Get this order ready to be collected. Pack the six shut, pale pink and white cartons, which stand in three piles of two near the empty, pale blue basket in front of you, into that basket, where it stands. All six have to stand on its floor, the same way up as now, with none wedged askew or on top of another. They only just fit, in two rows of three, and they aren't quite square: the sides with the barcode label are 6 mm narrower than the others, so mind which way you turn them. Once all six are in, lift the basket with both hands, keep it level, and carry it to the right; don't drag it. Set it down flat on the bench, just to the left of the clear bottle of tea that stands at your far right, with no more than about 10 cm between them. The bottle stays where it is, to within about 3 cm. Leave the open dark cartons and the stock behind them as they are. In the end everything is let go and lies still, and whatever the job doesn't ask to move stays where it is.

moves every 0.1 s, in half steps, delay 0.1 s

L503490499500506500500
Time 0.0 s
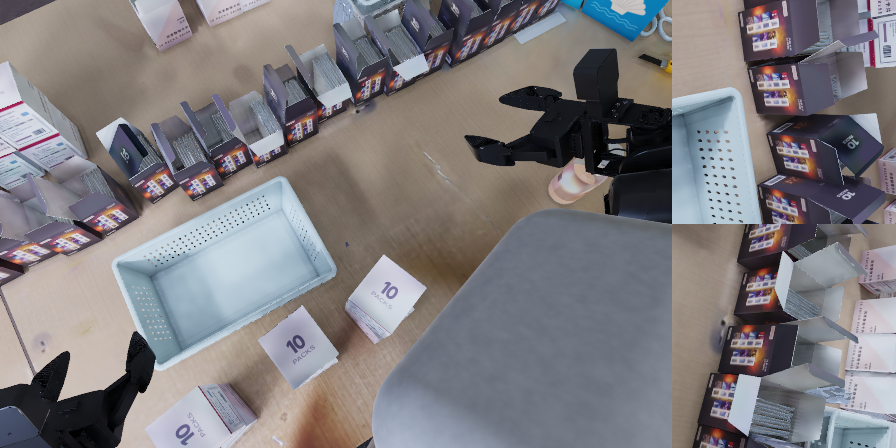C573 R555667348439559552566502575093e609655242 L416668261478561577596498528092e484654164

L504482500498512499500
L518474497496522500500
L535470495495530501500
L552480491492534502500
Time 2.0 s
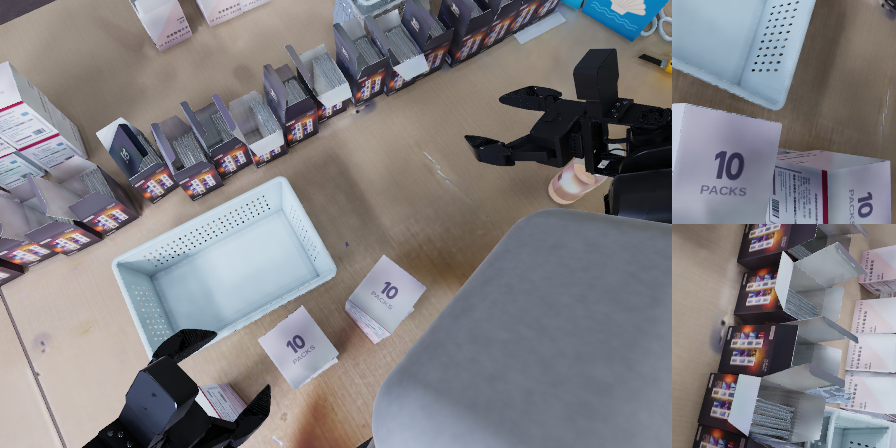C573 R555667348439559552566502575093e609655242 L473660253546575547572500430092e455634147

L525498496499512502500
L524498495499512502500
L521498496499510502500
L517500498500508500500
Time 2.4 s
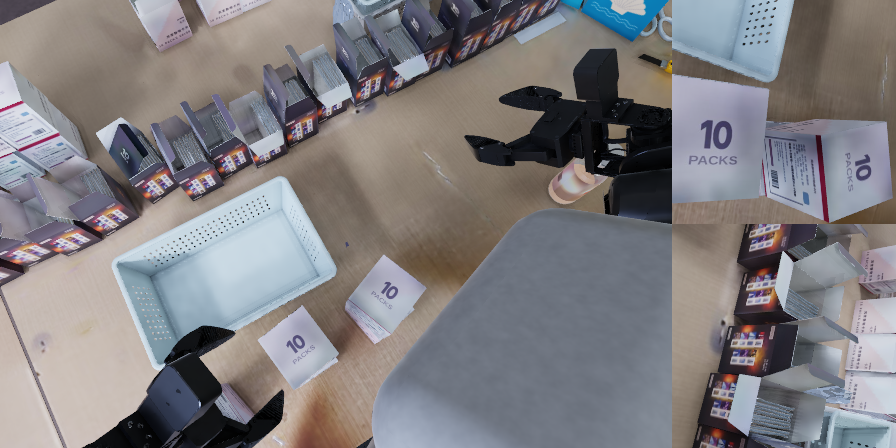C573 R555667348439559552566502575093e609655242 L477660253548576544567500425092e452633148

L514500499500508500500
L513498498499506502500
L513500498499506502500
L513498498500506500500
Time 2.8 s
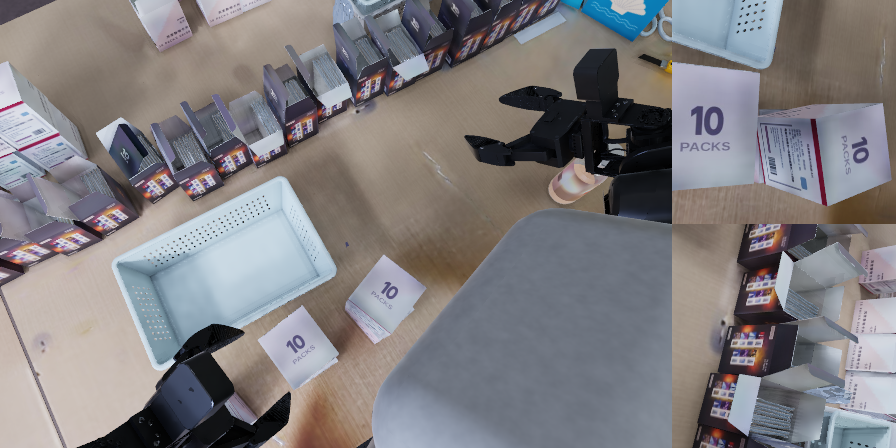C573 R555667348439559552566502575093e609655242 L479659252549576542564500423092e450633149

L510498499
L505500499
hold
hold
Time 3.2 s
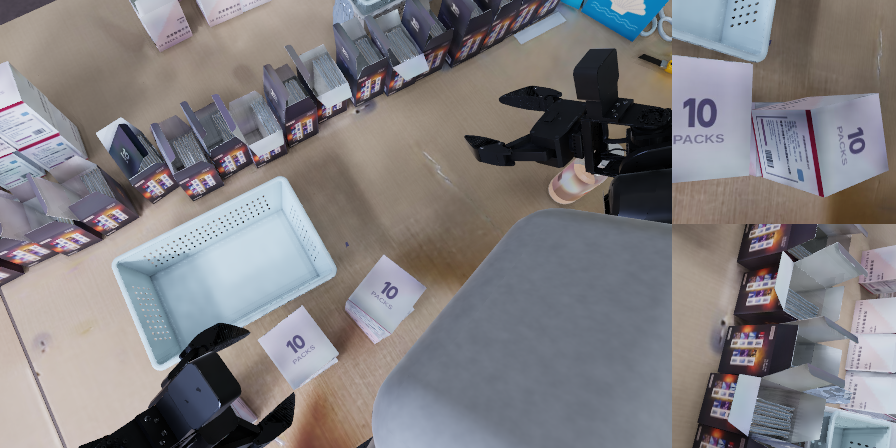C573 R555667348439559552566502575093e609655242 L480659252550576541563500422092e448632150

hold
L508508502496502502500
L512514507495502504500
L522528513493504508500
L533542519491502511500
L534542518492504509500
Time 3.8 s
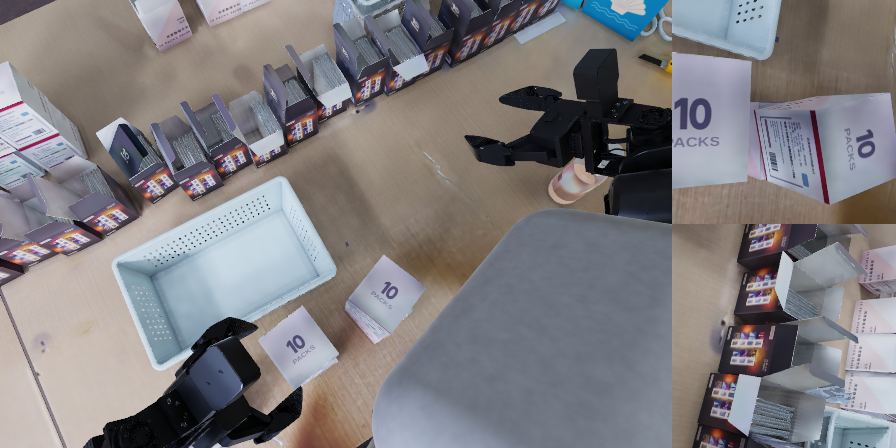C573 R555667348439559552566502575093e609655242 L483665255546581537563500423092e442632157

L532534512493504508500
L520526509494502506500
L514520508497502505500
L506512506498500503480
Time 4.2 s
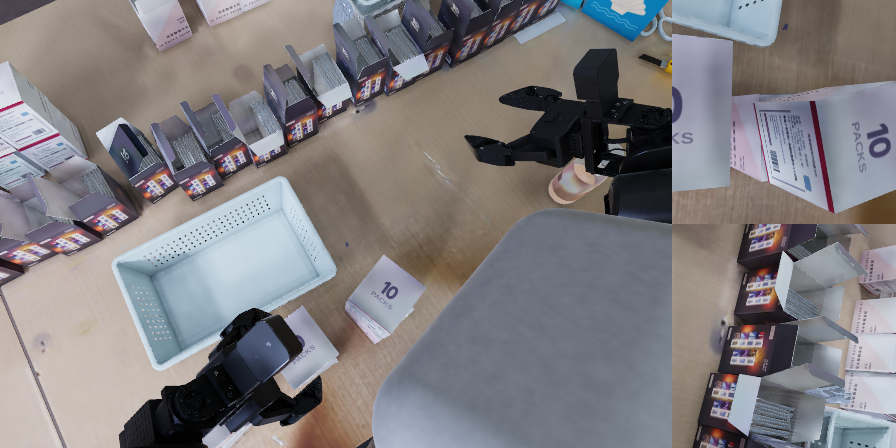C573 R555667348439559552566502575093e609655242 L488671258543584534562500422092e436633167

L502504501499500502480
L499500502500500500483
L500502500500500500489
L500502500500500500490
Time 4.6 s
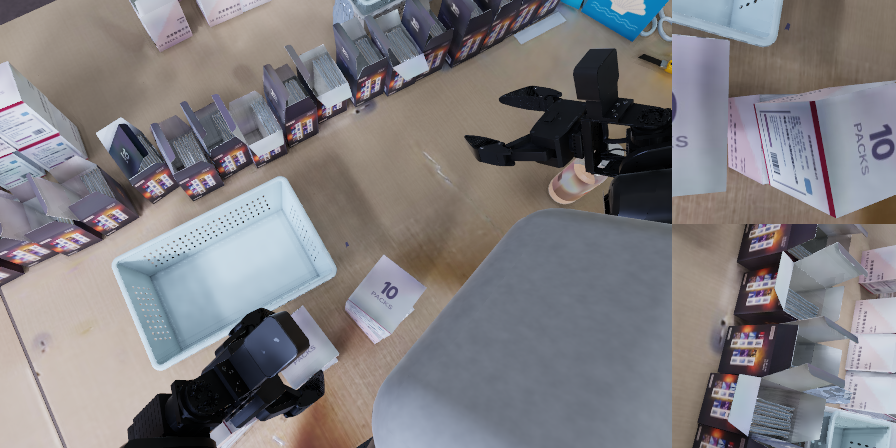C573 R555667348439559552566502575093e609655242 L488671258543584533562500422083e435633169

L500500500500500500490
L498488499500502500490
L498474499500506500490
L496462502500520500490
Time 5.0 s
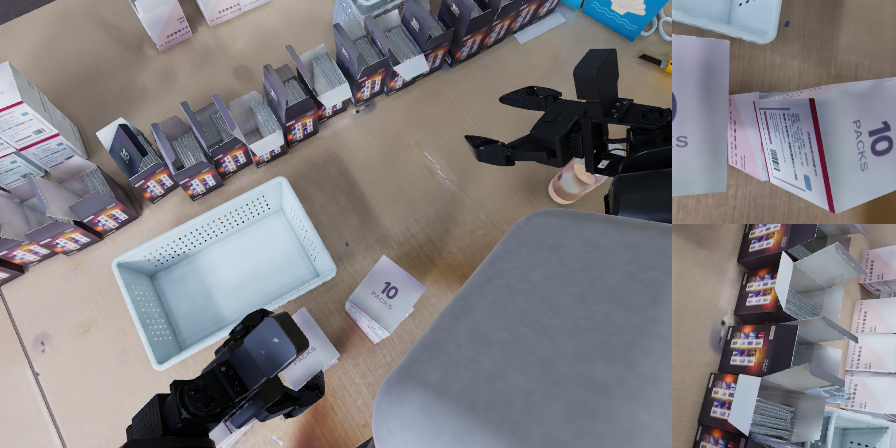C573 R555667348439559552566502575093e609655242 L489669257544584532560498420083e434632170

L493460508502532501490
L487464511503538502490e477482519
L482468510502536504490e482484519
L480474514501536503490
